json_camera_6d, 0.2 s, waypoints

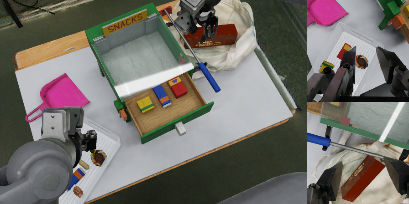R 110 -187 907, -7 32 94, -78 -61 15, 62. L -165 73 791, 3 -13 99, 100 4 -2, 30. Camera 979, 0 -39 -92
{"right": {"position": [0.110, -0.187, 0.907], "rotation": [-0.622, 0.726, -0.293, -0.780, -0.607, 0.151], "gripper": 0.062}, "left": {"position": [-0.165, 0.073, 0.791], "rotation": [0.040, -0.991, -0.128, 0.999, 0.043, -0.022], "gripper": 0.030}}

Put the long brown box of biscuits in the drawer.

{"right": {"position": [0.129, -0.210, 0.925], "rotation": [-0.698, 0.658, -0.284, -0.713, -0.675, 0.190], "gripper": 0.063}, "left": {"position": [-0.165, 0.073, 0.791], "rotation": [0.040, -0.991, -0.128, 0.999, 0.044, -0.023], "gripper": 0.031}}
